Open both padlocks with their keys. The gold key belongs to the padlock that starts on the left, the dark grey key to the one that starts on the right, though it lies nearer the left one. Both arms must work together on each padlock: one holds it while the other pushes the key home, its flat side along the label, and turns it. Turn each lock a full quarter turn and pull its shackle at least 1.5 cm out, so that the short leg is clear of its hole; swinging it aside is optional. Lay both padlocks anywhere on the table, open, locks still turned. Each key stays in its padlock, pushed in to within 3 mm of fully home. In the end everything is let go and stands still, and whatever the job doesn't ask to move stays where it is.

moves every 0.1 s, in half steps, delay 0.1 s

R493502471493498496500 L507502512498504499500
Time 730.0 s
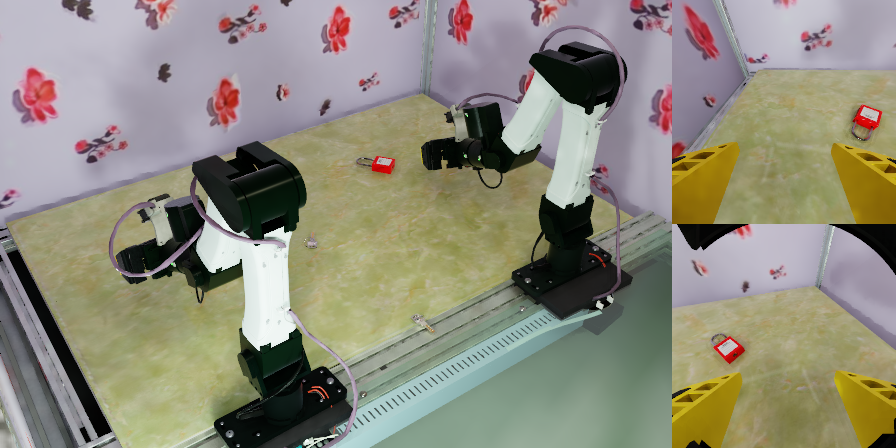C536 R562708601470543585594500534094 L418703506436538567574505567094

R484504444487496491500 L512504522495510497500
R482504419481494490500 L516506530493514496500
R486500412477496487500 L517506540492516494500
R496510408474500485500 L517502547492520494500
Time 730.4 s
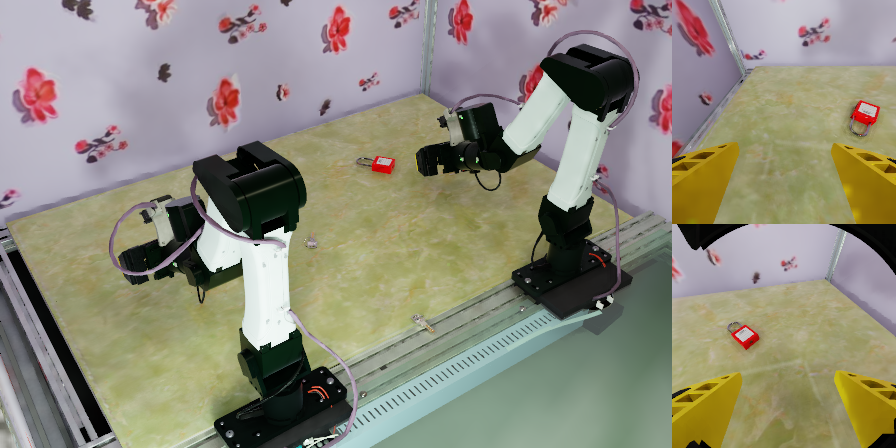C536 R557707593466548581592499539094 L420704507439541568575505565094

R505520427475504483500 L514500540493516496500
R508524426476506482460 L515502539493516496462
R508518426476506482460 L517506540492518494462
R497506417477504485469 L519506544492520494481
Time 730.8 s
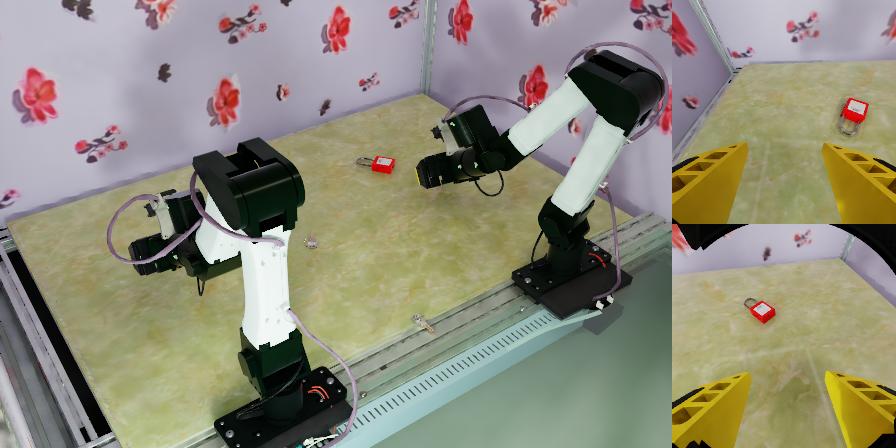C536 R555710579467560573590497543065 L422705512444545570580505560066

R501494441483506489489 L515502539493516496500
R500490442483508489494 L516502537493518496500
R500494435481508485500 L517504540492518494500
R492492421478504486500 L519504544492520494500
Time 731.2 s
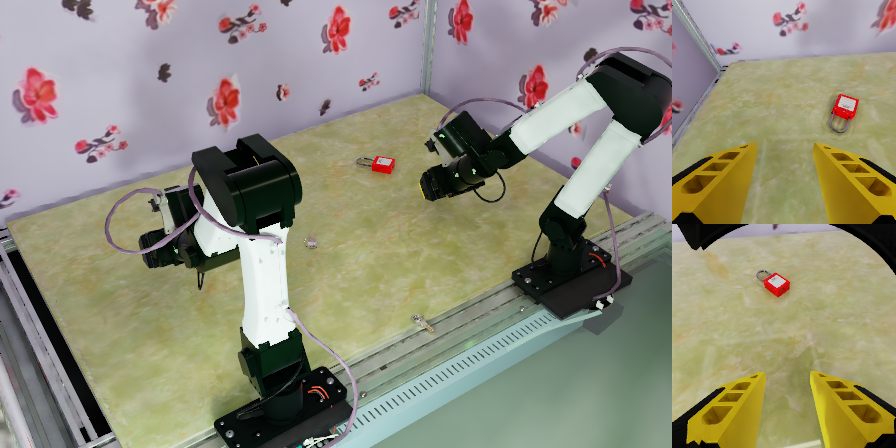C536 R552711567469570564588496547045 L423706516450548572583505555057

R501490441483506489500 L517502540493518496500
R507492442484508487500 L518504538493518496500
R507494435484508485500 L520506539492518494500
R495492420481504485500 L522504543492520494500
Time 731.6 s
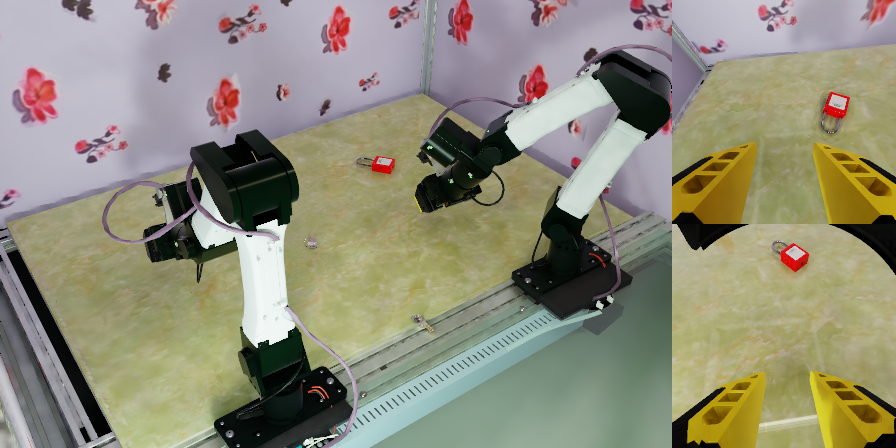C536 R550712555472578555587496550045 L425707520456552573587505549057

R501494441486506486500 L518502538493518496500
R508502441483508482500 L519502537493518496500
R508504433482506481500 L521506538491518496500
R499502418480502480500 L522506543490520493500
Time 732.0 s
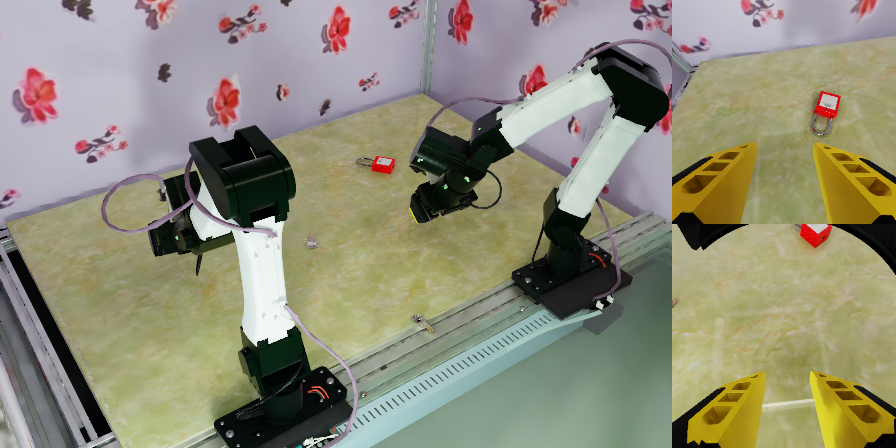C536 R547711544474584548585496552045 L427708524462555574590504544057

R501500433482504483500 L519504537492518494500
R504502433480504482500 L518504534492516494500
R505502427479504481500 L523508534492518494500
R501504412475500479500 L526508541490520493500
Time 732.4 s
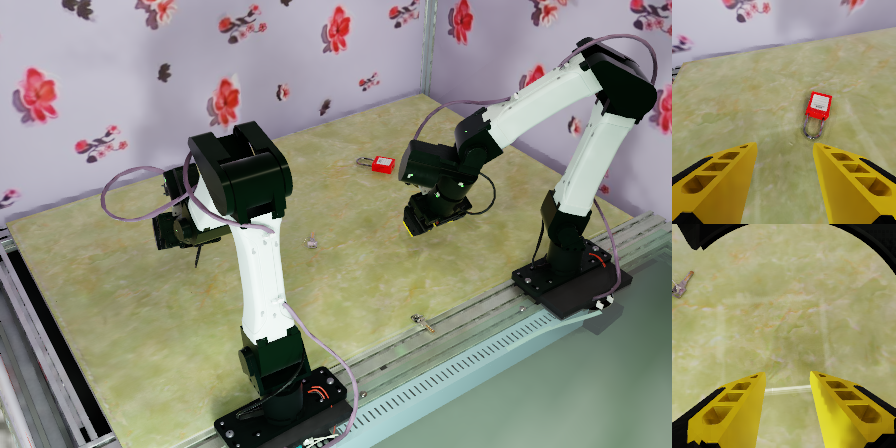C536 R543712532478589540584497554045 L429709529468559574592503538057

R504502428479500481500 L522506536492518494500
R507502431477502480500 L520504535492518494500
R506502425478502478500 L522506536492518494500
R502504410475498476500 L524508540490520493500
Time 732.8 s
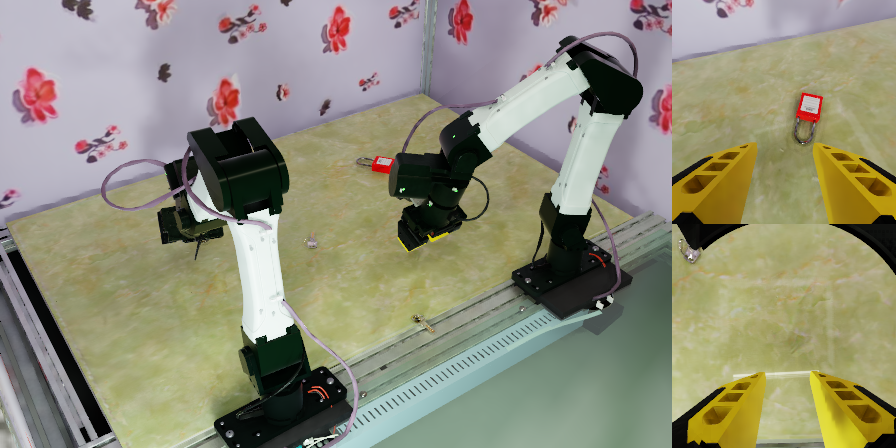C536 R540712520482594529582498557045 L431710533474562574595503532057

R505502427480500480500 L523506534493518493500
R511502428478500478500 L524506533493518493500
R512502427479500477500 L524508533493518493500
R508502422479498477500 L525508535490520493500
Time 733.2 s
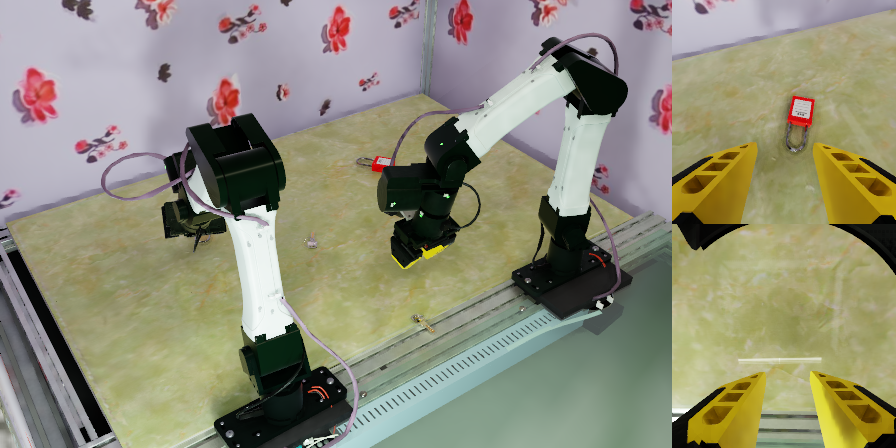C536 R537713508486597518581500559045 L433711537480565573597501526057

R510502427481498478500 L524508533492518494500
R515500455486502481500 L521504523493514496500
R519498464489502481500 L518506519494514494500
R518498469490502482500 L518506519494512494500
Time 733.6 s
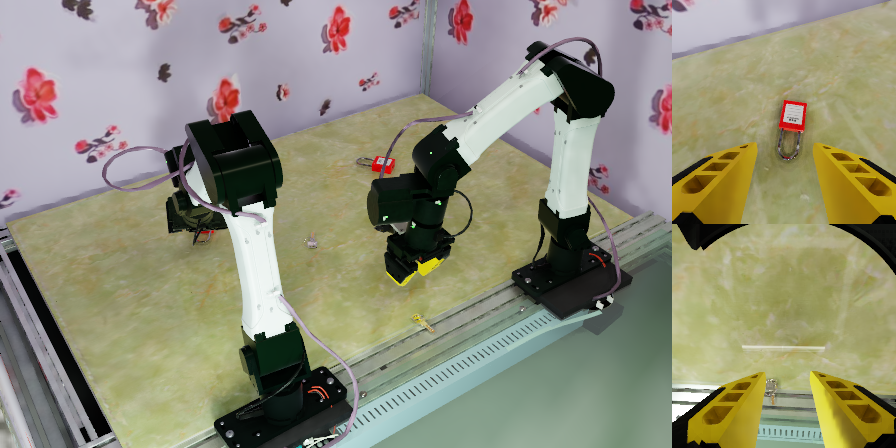C536 R535714498490599509579502561045 L435712540485568572598500521057

R516498465492500480500 L516504523496512495500
R516500468492498483500 L516504520495512497500
R518498473495498482500 L517502518495512497500
R520498477497500483500 L515502517498510496500
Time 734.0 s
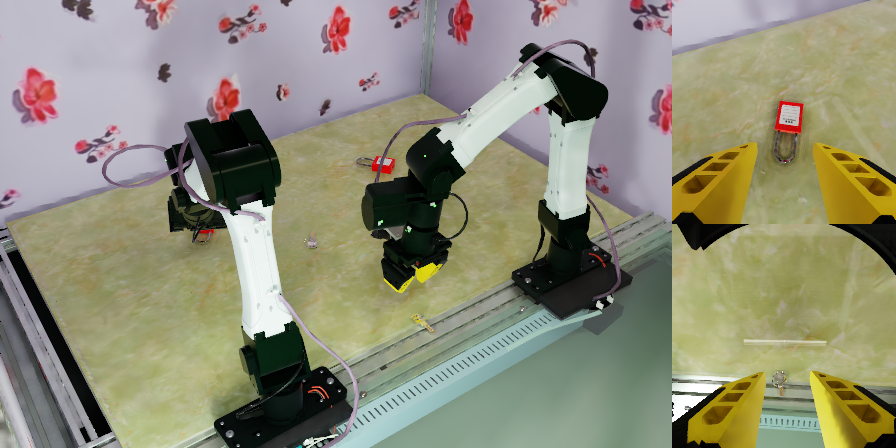C536 R534714493493600504579503562045 L435712542487569571598499518057

R519498479497500483500 L517502518498510496500
R519498479495500485500 L515504517498510496500
R519500482497500483500 L516502520498510496500
R520498487498500484500 L513500516498510496500
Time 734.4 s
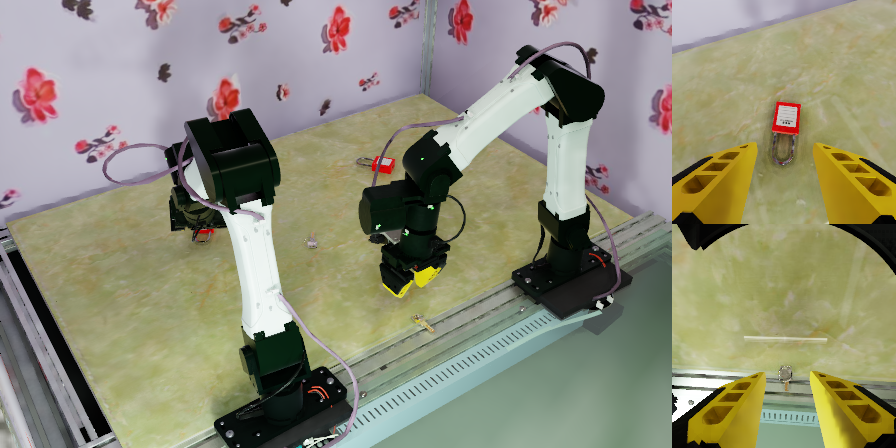C536 R533714490494600502578503562045 L436713542489570571599499517057

R523498491500500486500 L512500515499508497500
R524498497500502486500 L513500513498508499500
R524498497502502487500 L511500512498506499500
R523498498502502487500 L509500511498506499500
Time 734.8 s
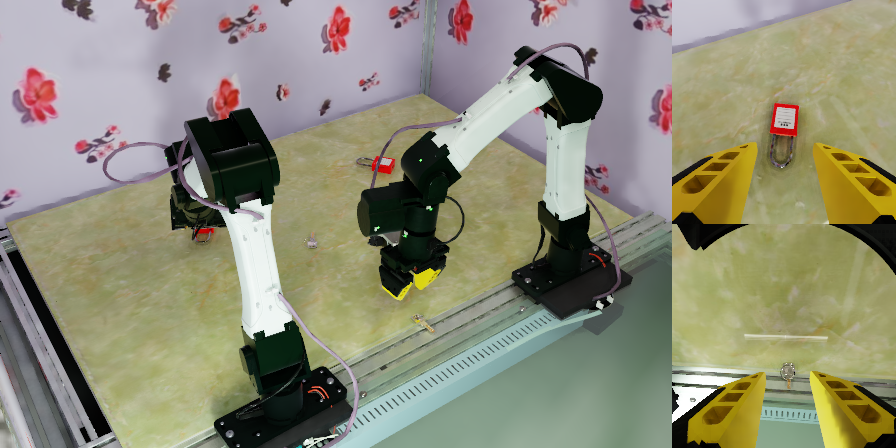C536 R533714489495600501578504562045 L437713543491570570599498515057

R523498498502500487500 L506500506
R520498499500500488500
R516500501501500491500
R513500502502500494500
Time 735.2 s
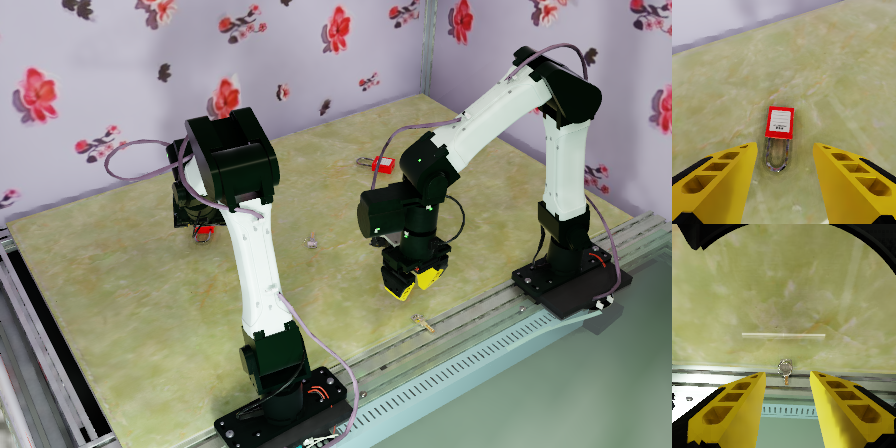C536 R535714489498600501578501562045 L438713545493571570599498513057

R506500502
hold
hold
hold
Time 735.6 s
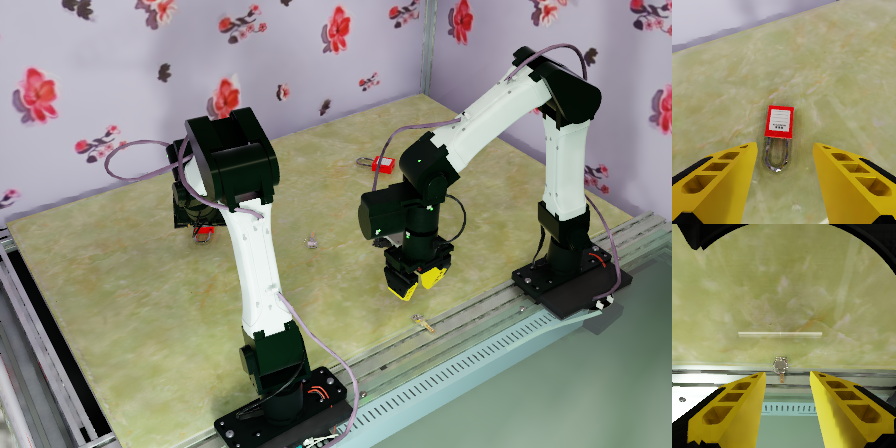C536 R536714489501600502578498562045 L438713544493571570599498512057

hold
R496506492 L488506504500506500500
R495512485 L477512506500512500500
R494524484 L475526512500512500500
R493532486 L477534509500510500500
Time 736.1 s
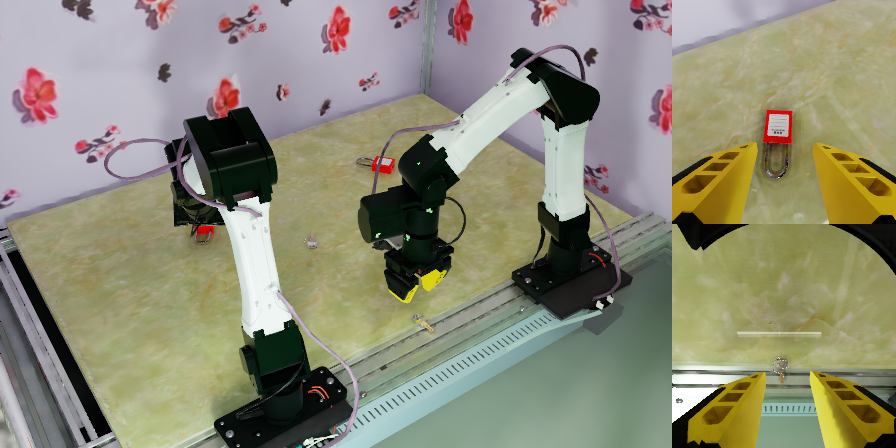C536 R537715488502600502578497563045 L437714547496571571600498508057

R488532490 L484534506500506500500
R488532492498502506500 L487526508
R493532496 L486512514506502502500
R498532499 L483504518508500503500
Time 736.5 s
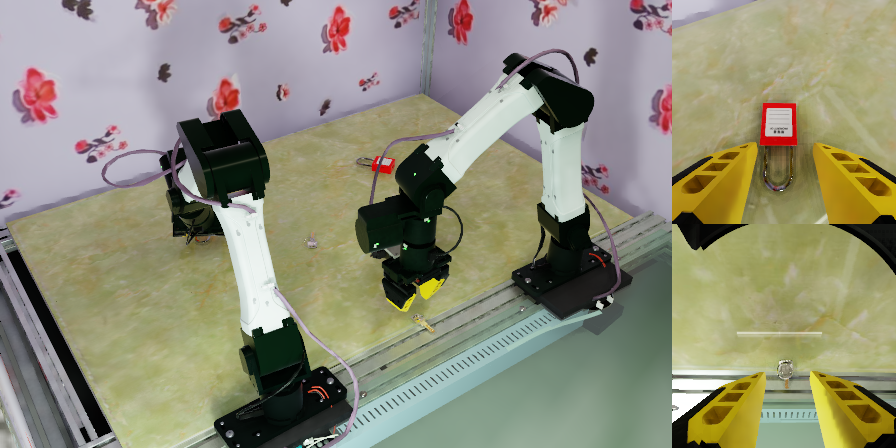C536 R535718486502600502578497562045 L437721547500574568600496505057

R500530500 L483502518509500504500
R500526500 L483500515509498504500
R500524500 L487500516509500504500
R500524500 L491500518508500503500
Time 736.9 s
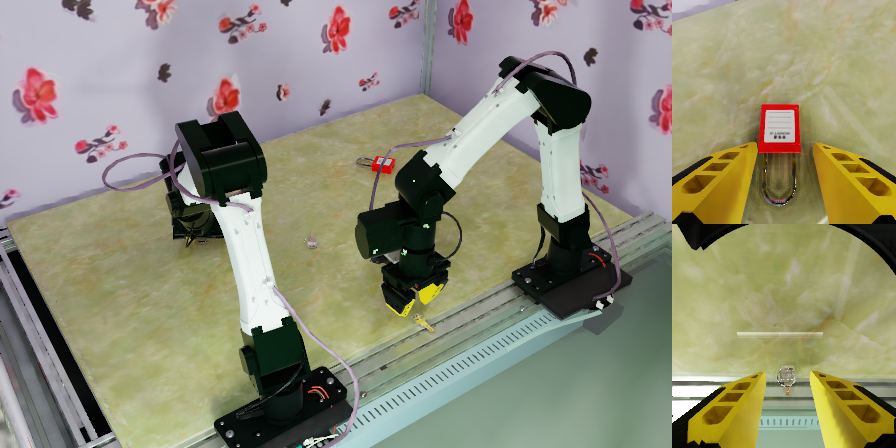C536 R535721486502600502578497562045 L437724548500573568600496504057

R502524501 L493498517508500503500
R502520501 L494496513508500503500
R502516501 L493496507506498502500
R502514501 L493496507506498502500
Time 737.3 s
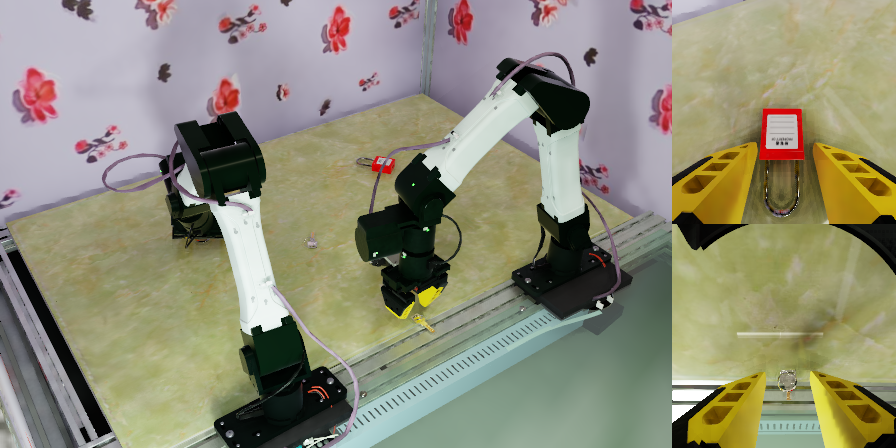C536 R535722486502600502578498562045 L436724549500573569600497504057

R502514501 L494496506506498502500
R502514501 L494496506506498502500
R502512501 L495498504
R500506500 L494500501
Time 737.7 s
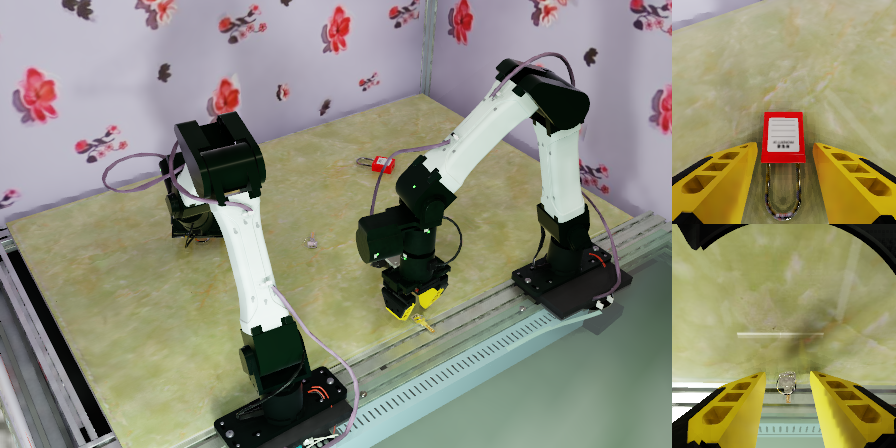C536 R536723486501600502578498562045 L435723550499571570600497504057

L497504498
L501506496
L503506495
L503506495
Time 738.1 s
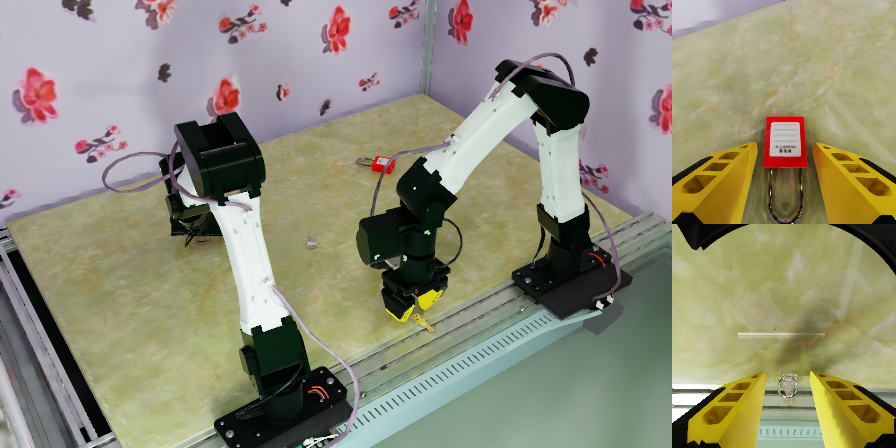C536 R535724486500600501578499562045 L435723551499570571600498504057

L503506495
L503506495
L499506490
L495508485
L496506488
L494500491
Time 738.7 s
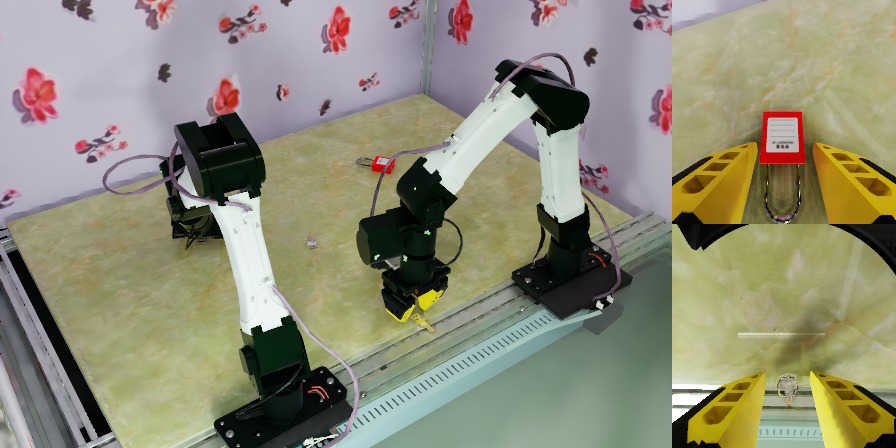C536 R535724486500600501578499562045 L436724550499571571600497504057

L494500491
L494500491
L494500491
L494500491
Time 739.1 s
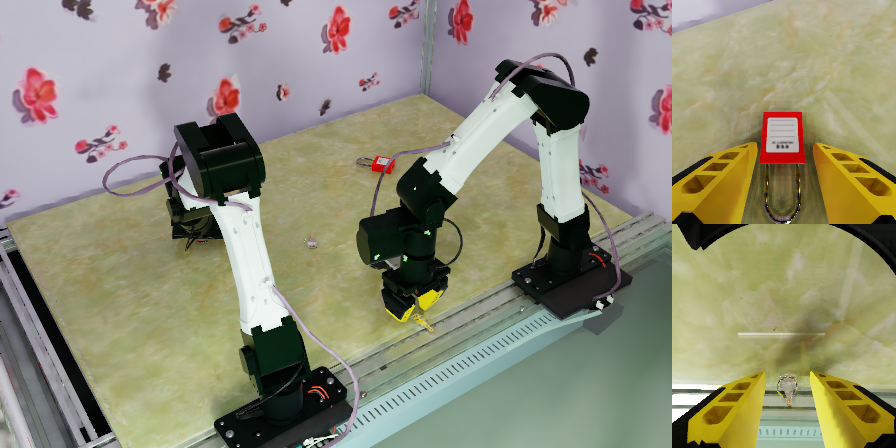C536 R535724486500600501578499562045 L436724550499570571600497503057

L494500491
L494500491
L496500492
L497500493
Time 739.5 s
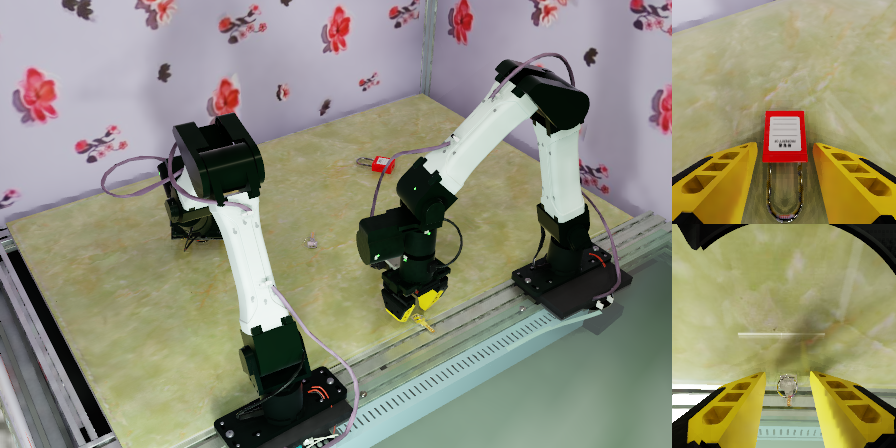C536 R535724486500600501578499562045 L435724550500570572600497504057

L499502494
L499502494
L499500494
L499500494
L499500494
L499500494
L499500494
L501500496
hold
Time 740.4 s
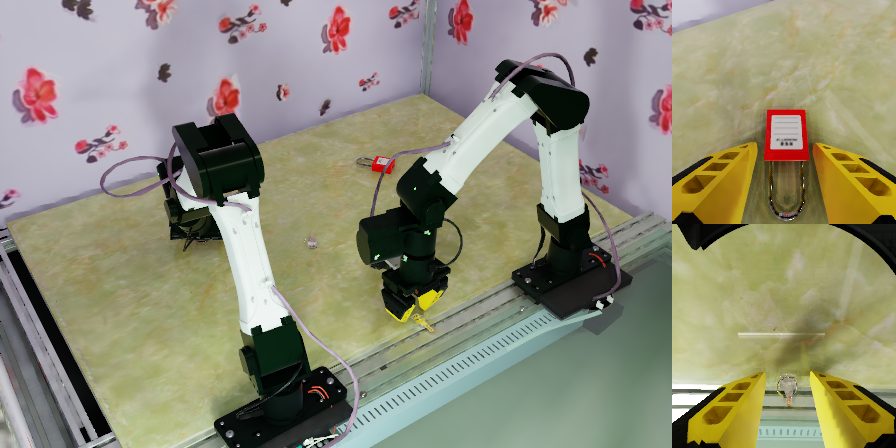C536 R535724486500600501578499562045 L435724549500570571600497503057

hold
hold
hold
hold
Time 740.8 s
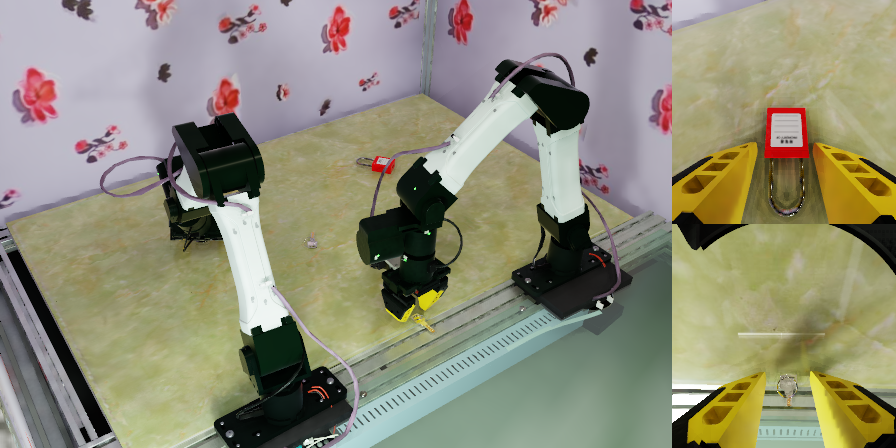C536 R535724486501600501578499562045 L435724549499571571600497504057

L504498505
L508496510
L507496512
L505496511
L503496509
L503496509
L503496509
L503496509
L502496508
L502496508
L502496508
L502496508
L502496508
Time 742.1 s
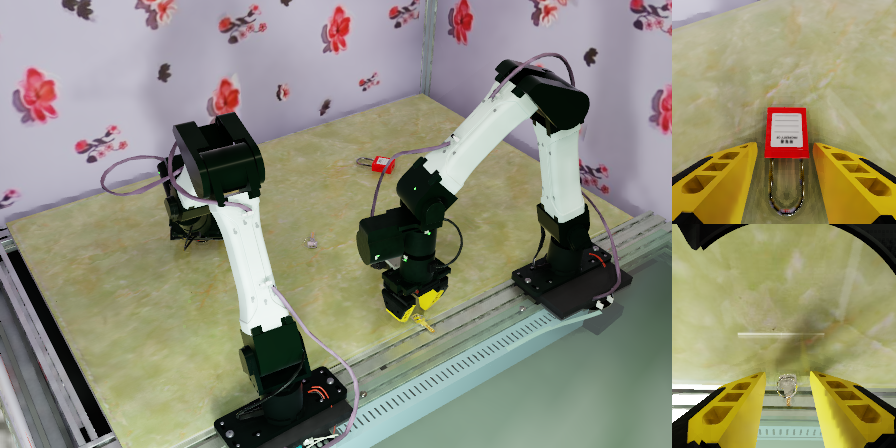C536 R536724486501600501578498562045 L435724549499571570600497505057

L502496508
L500496507
L500496507
L500496507
L500496507
L500496507
L500496507
L498496506
L499496504
L499498504
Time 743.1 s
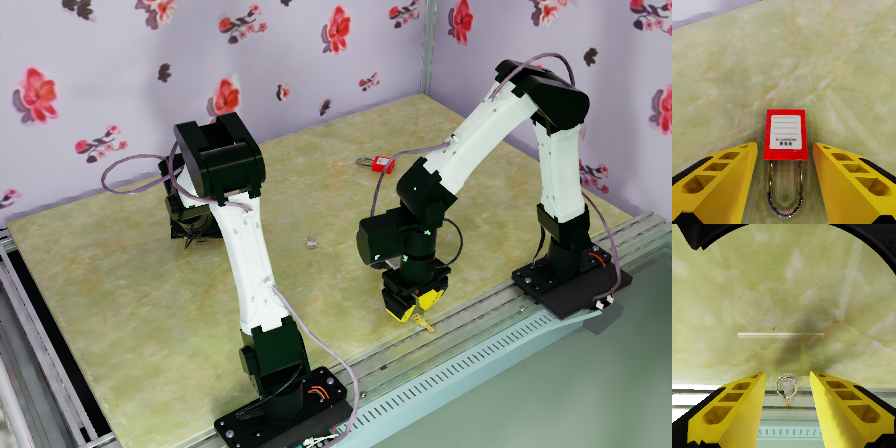C536 R536724486501600501578498562045 L435724549499571570600497505057

hold
L499498504
L499498504
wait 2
R500506500
R500512500
R498514499
R496512499
R492510497
R492508497
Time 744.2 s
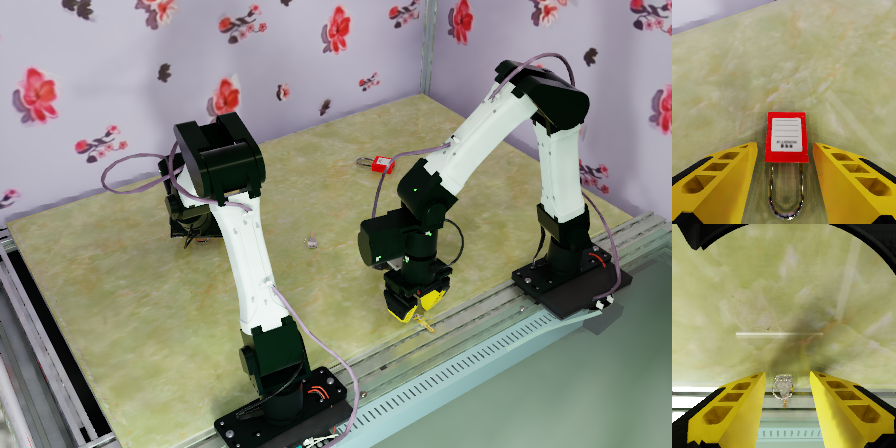C536 R537725487502600502578497562045 L435723550498571571600498505057

R491506496
R491506496498500503469 L500500500499500502460
R491506496498500503469 L500500500499500502460
R491506496498500503484 L500500500499500502463
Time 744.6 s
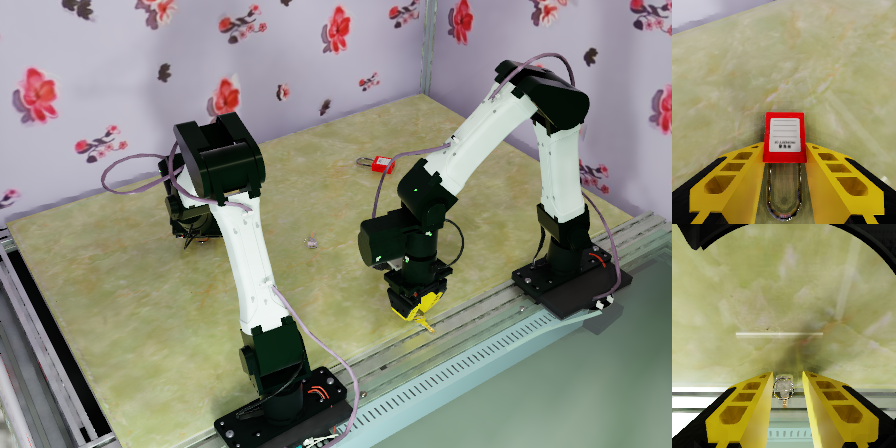C536 R537725487502600502578497562024 L435723550499571571600497505038

R491506496 L500500500499500502463
R489506498 L500500500499500502463
R491506499
R491506499499500502507
R494506498
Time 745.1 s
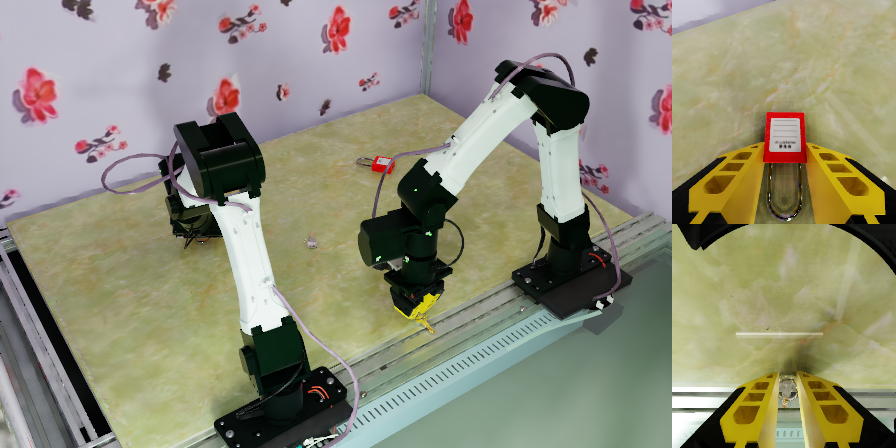C536 R537725487502600502578497562017 L435723550499571571600497504038

R494506498
R496506499
R496506499
R496506499
R496506499
R496506499
R496506499
R496506499
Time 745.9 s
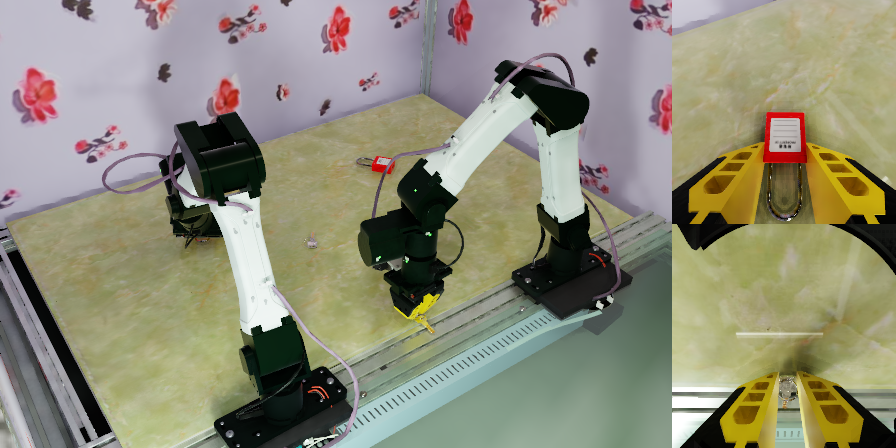C536 R536725486502600502578497562017 L435723550498571571600498504038

R497504498
R497506498
R496506499
R493492510497502505490 L509486497500500493490
R491478518496504509490 L520472494500500488490
R486452539488506521490 L550446485502498475490
R484426561484510535490 L579422478505496460490
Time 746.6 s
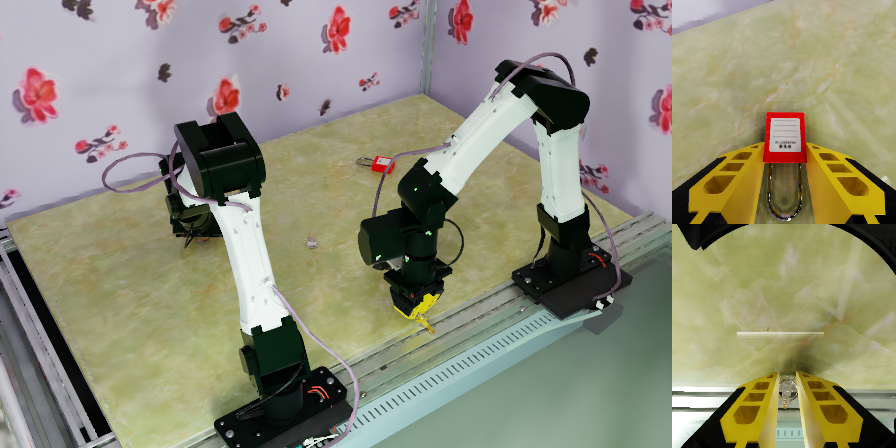C536 R536725487501600500579500561017 L435723550499571570600497505038

R480412573481510543490 L601410473507496449490
R473410566481508547490 L606410469510496444490
R476432544485502538490 L585434472508496452490
R479444543483500537490 L584452464506496451490
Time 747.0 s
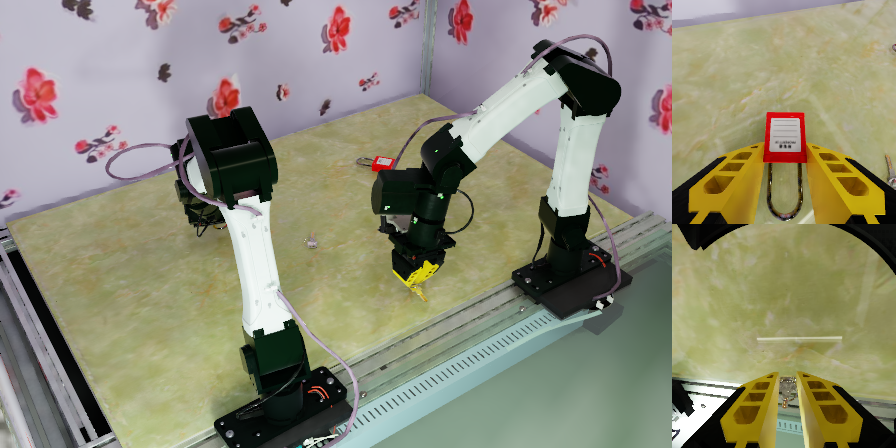C536 R534716499483598493583518553017 L447713548509569572598480507038

R478444548481500540490 L589456460505494448490
R481446540486500536490 L578458465506496454490
R474438543484502542490 L580444469509498453490
R471436543484500547490 L581436467513496451490
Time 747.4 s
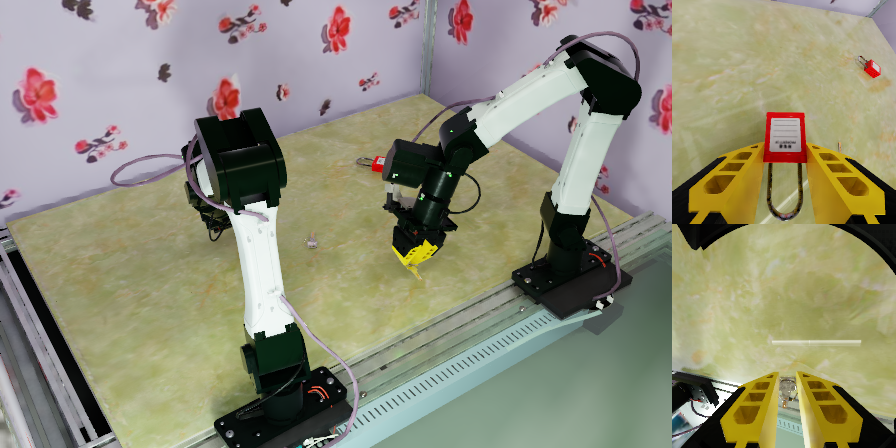C536 R533712508470595487582532547017 L457711543520567571592461511038

R477444538485500541490 L570444470513498458490
R473436545486500543490 L575438470515498455490
R469432544485500548490 L575432473518498452490
R474438536486498543490 L565436474516498461490
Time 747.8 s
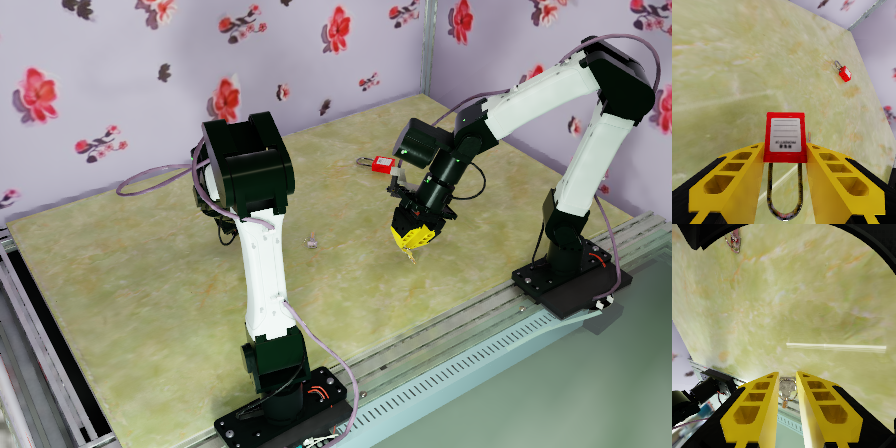C536 R532708516456588482579547539017 L466707538530563572582445514038

R472432542488500547490 L569432471519498457490
R469426544488498552490 L573428469521498454490
R474432536489498546490 L562438471518498459490
R472426542490500548490 L568434470519500457490
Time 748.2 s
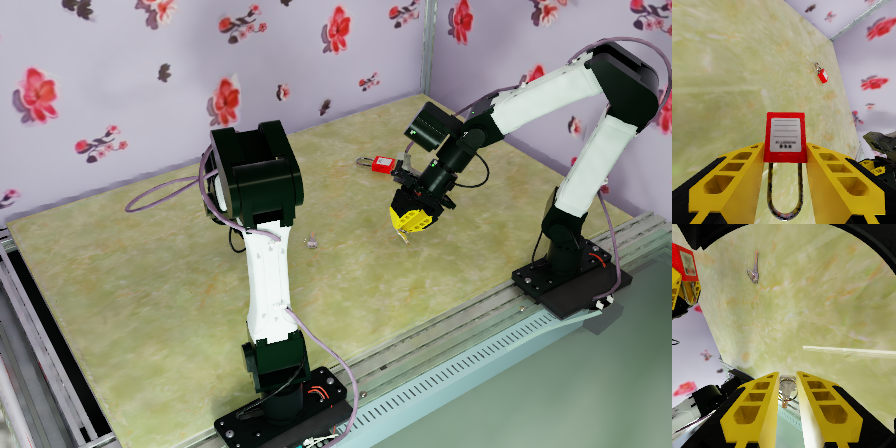C536 R530704525442579478573562529017 L475702532537555575570430516038

R471422543489498553490 L572428471520498456490
R474426536492498548490 L564436472518500462490
R473424545493500551490 L569432471519500457490
R472420546491498554490 L570428474520498456490
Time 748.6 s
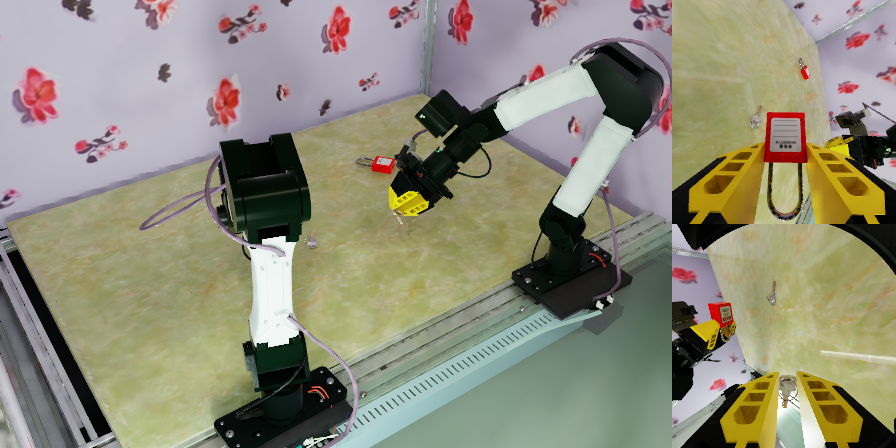C536 R528699533430567477564574519017 L484698528544546577556419517038

R476428537492498548490 L563438474518500462490
R477430545492500548490 L569432479520500458490
R476428544490500548490 L572428485520496456490
R479434539491500542490 L563434484518496462490
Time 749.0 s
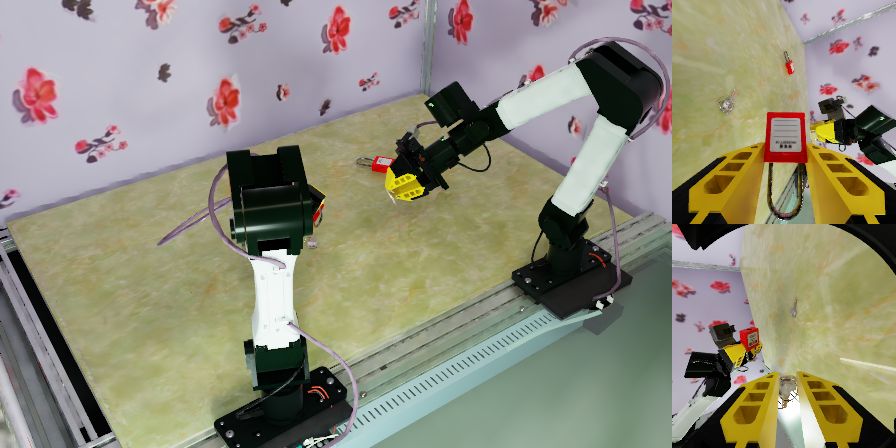C536 R526694540418552476550585512017 L494694524550536578540410516038

R481430540490502544490 L564430494520494463490
R481426533491500547490 L560426504521488461490
R485430531492502545490 L560432504520488463490
R487428530493502543490 L564434509519488460490
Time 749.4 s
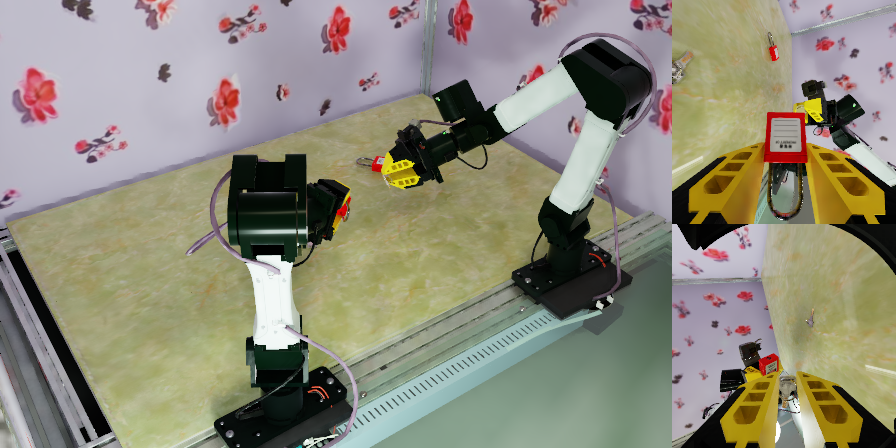C536 R524690547410537477537593502017 L507689523556526579524404515038

R488422526496502543490 L557440519518486462490
R489422524497502541490 L555446522515486462490
R492428519499500538490 L540448519515486467490
R495438511502498530490 L529440521519486472490
